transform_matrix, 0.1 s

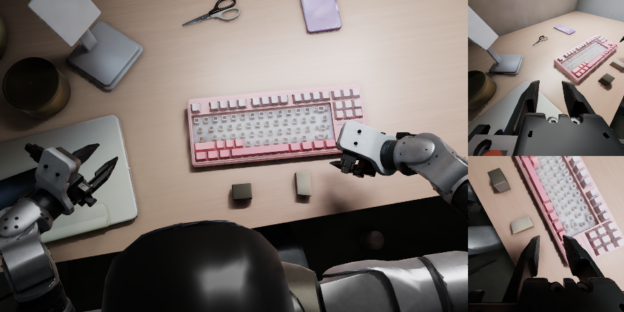R 202 -237 75, 31 48 -82, 87 -50 3, 34. L 258 168 142, 65 -60 -47, -69 -73 -2, 35. Camera 86 -22 735, 22 -4 -98, -17 -99 0
right matrix: 0.392 0.867 0.307 0.202 0.720 -0.497 0.485 -0.237 0.573 0.031 -0.819 0.075; gripper: 0.034
left matrix: 0.333 -0.688 0.645 0.258 -0.336 -0.726 -0.600 0.168 0.881 -0.017 -0.473 0.142; gripper: 0.035

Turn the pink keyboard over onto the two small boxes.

right matrix: 0.564 0.661 0.495 0.240 0.566 -0.746 0.351 -0.277 0.601 0.082 -0.795 0.081; gripper: 0.023
left matrix: 0.342 -0.778 0.528 0.290 -0.462 -0.628 -0.626 0.130 0.818 -0.029 -0.574 0.115; gripper: 0.021
